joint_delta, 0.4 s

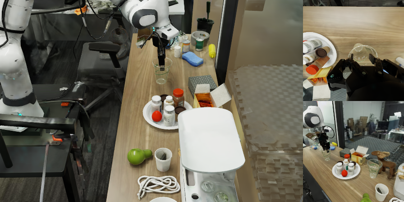R joints 27 26 -3 -111 -2 139 25, 586 261 106, 7 0 -100, -1 100 0, 58. Camera 582 -1122 973, -3 79 -61, 100 4 0

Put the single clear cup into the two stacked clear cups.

R436390470511515385392499
